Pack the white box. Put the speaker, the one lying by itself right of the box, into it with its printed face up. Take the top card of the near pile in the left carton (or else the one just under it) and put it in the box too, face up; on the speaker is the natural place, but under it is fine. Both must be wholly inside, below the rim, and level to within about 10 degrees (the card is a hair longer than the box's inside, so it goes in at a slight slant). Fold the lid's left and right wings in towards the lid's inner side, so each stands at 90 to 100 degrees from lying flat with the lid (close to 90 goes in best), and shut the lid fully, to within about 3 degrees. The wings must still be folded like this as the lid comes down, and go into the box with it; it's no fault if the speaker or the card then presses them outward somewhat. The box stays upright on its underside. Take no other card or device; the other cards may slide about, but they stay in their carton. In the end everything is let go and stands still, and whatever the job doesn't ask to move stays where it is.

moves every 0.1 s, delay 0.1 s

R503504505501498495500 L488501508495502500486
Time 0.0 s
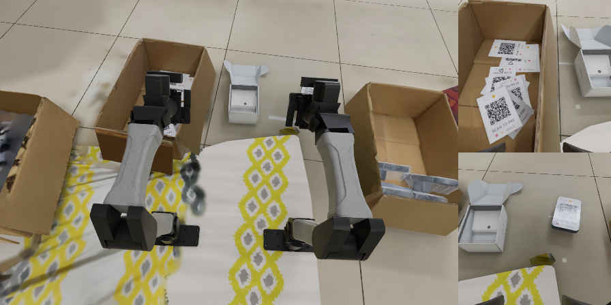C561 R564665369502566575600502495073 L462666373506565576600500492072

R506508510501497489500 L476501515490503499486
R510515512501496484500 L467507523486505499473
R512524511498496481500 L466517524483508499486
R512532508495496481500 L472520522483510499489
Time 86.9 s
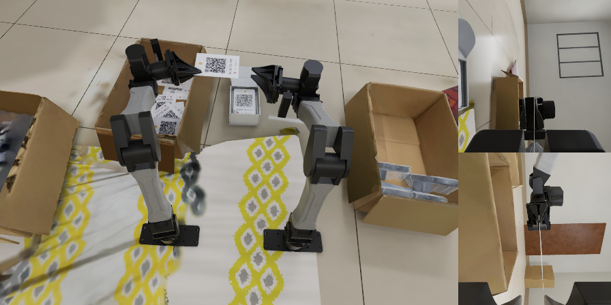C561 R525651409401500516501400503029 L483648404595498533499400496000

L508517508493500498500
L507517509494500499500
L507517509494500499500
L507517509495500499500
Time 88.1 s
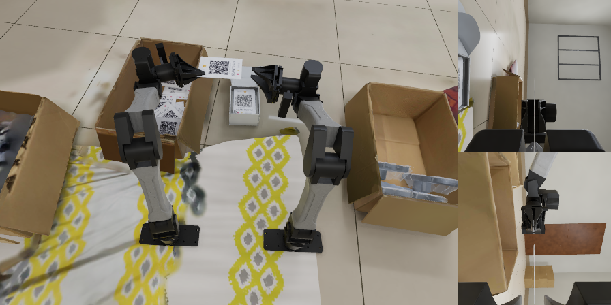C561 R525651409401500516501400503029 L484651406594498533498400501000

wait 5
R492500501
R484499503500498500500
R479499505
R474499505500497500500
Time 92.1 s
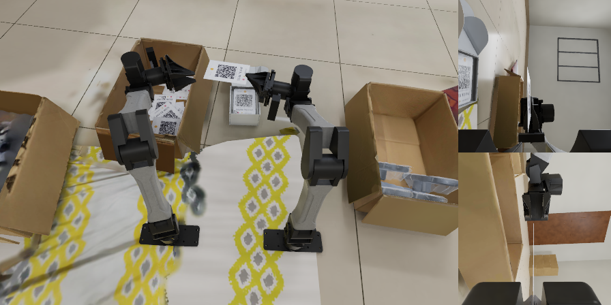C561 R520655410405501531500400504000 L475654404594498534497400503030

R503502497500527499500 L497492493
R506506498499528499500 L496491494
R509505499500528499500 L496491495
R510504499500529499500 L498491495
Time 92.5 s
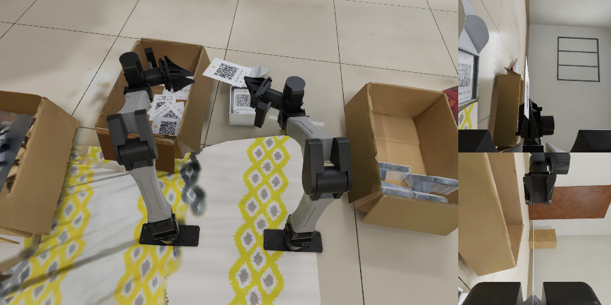C561 R519657408415503553499400505000 L475654403594498533497400503030

R511504498500529499500 L499492496
R511505497500529499500 L499492497
R513505497500529499500 L499492497
R515506496500530500500 L499493498
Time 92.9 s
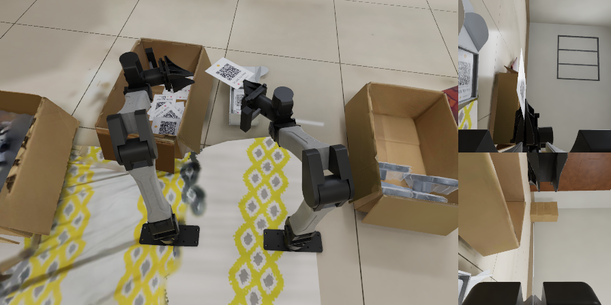C561 R519660407431505572498400505000 L475654403595498532497400504030

R516506496500530500500 L499494498
R517507495499530500500 L498496499
R518508494499531500500
R518512494498531500500
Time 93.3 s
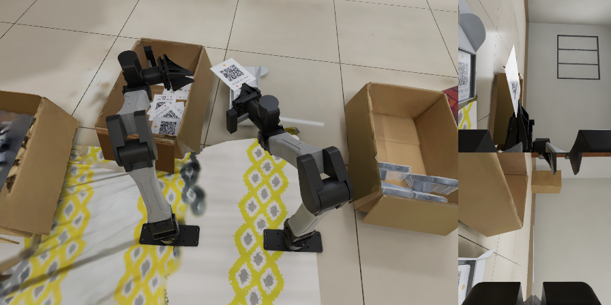C561 R519662406451505587497400505000 L475652402595498533497400502030

R518518495496530500500
R518530497493530499500
R517542500491530499500
R514547503490527499500
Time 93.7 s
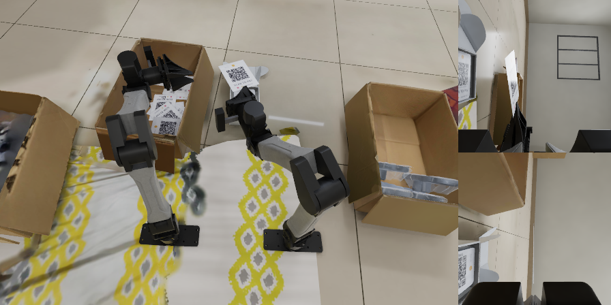C561 R521668404476509597496400509000 L474652402594498533497400502030

R512539504492523500500
R510526504494519501500
R507517502496515502500
R504514501497512502500
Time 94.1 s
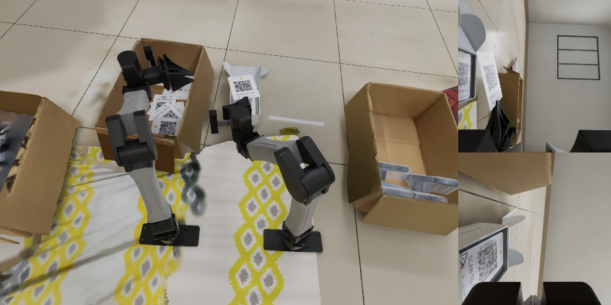C561 R523679405495518598496402517000 L474652402594498533497400502030

R503514501497510502500
R502515501497508502500
R501514501497507502500
R499513501497506501500
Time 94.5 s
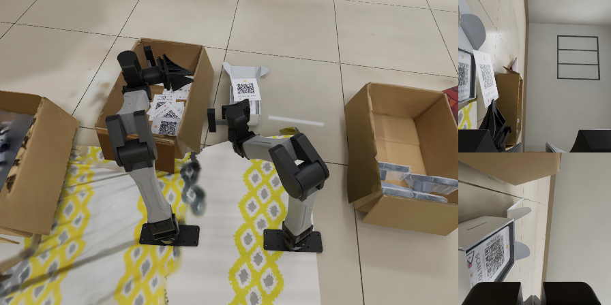C561 R524683405502520598498402520000 L474652402594498533497400502030

R498512501498506501500
R498512501498505502500
R498510500498504502500
R499507500498503502500
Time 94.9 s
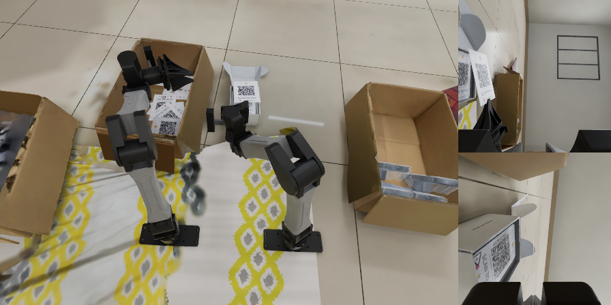C561 R524685405506522597498402522000 L474652402594498533497400502030

R498505500
R497504500
R497504500
R497504500
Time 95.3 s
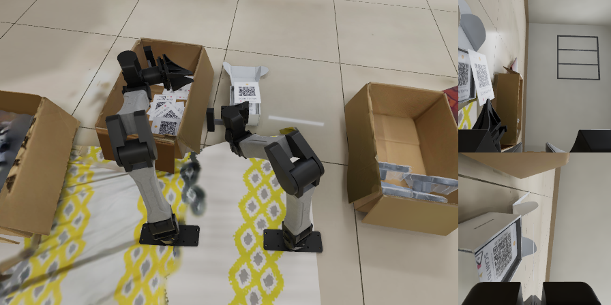C561 R524686405507522597499403522000 L474652402594498533497400502030

R498504500
R499503500
hold
hold
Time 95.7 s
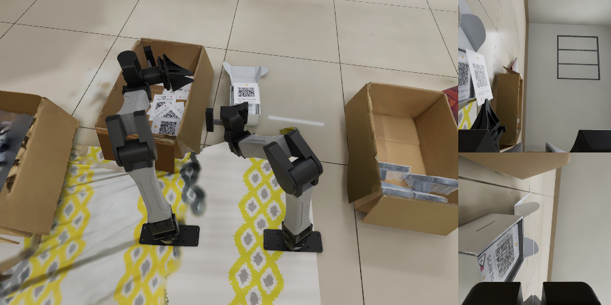C561 R524687405508523597500403523000 L474652402594498533497400502030

hold
hold
R498506499
R497512497499501499500
R497516497
